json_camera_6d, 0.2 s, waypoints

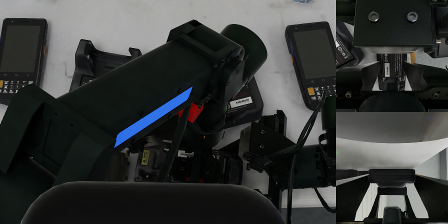R 81 87 912, -88 11 46, -15 86 -49, 68. L 44 66 888, 1 50 86, -14 86 -50, 45. Camera 849, 0 -50 -87
{"right": {"position": [0.081, 0.087, 0.912], "rotation": [0.447, 0.499, 0.742, -0.146, 0.860, -0.490], "gripper": 0.068}, "left": {"position": [0.044, 0.066, 0.888], "rotation": [0.989, 0.120, -0.080, -0.144, 0.855, -0.498], "gripper": 0.045}}

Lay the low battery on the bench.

{"right": {"position": [0.082, 0.087, 0.912], "rotation": [0.446, 0.499, 0.743, -0.147, 0.860, -0.489], "gripper": 0.027}, "left": {"position": [0.014, 0.056, 0.871], "rotation": [0.990, 0.120, -0.080, -0.144, 0.857, -0.495], "gripper": 0.000}}
